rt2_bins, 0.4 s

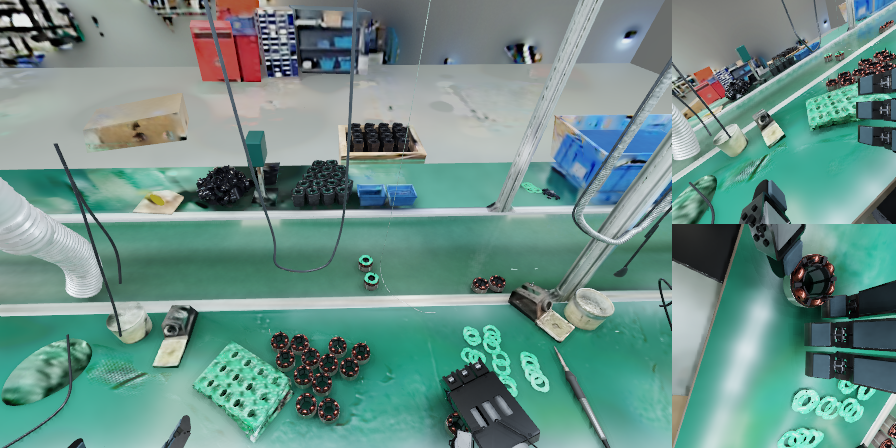R 278 -272 24, -8 -21 -98, -94 35 0, 31, tips -110 -63 133, -115 -118 131, -76 -119 128, -52 -136 121. L 218 409 141, 89 29 -35, 30 -95 -3, 114, tips -111 41 144, -161 174 130, -136 197 130, -109 215 122. Base. Camera 41 2 816, 75 0 -66, 0 -100 0

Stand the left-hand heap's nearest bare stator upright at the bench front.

0 128 128 128 128 127 128 94 128 133 131 116 113 134 105 98 136 107 97 135 128 128 128 128 128 128 0 128 128 128 128 128 128 128 128 128 128 128 128 128 128 128
